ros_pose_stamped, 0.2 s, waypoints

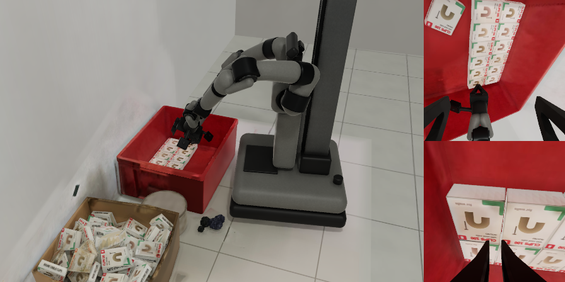R 464 -254 75, 29 -14 -94, 16 98 -10, 11. L 422 70 320, 41 -35 -84, 90 0 44, 83. Camera 93 1577 1354, 11 -82 -56, -99 -13 0
right_pose: {position: {x: 0.4643, y: -0.2539, z: 0.0752}, orientation: {x: 0.069, y: 0.984, z: -0.063, w: 0.154}}
right_gripper: {position: 0.0115}
left_pose: {position: {x: 0.4224, y: 0.0699, z: 0.3203}, orientation: {x: 0.707, y: 0.649, z: 0.034, w: 0.279}}
left_gripper: {position: 0.0835}

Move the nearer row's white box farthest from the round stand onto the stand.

right_pose: {position: {x: 0.4628, y: -0.2614, z: 0.0738}, orientation: {x: 0.081, y: 0.983, z: -0.068, w: 0.152}}
right_gripper: {position: 0.0120}
left_pose: {position: {x: 0.4225, y: 0.0699, z: 0.3203}, orientation: {x: 0.707, y: 0.649, z: 0.034, w: 0.279}}
left_gripper: {position: 0.0844}
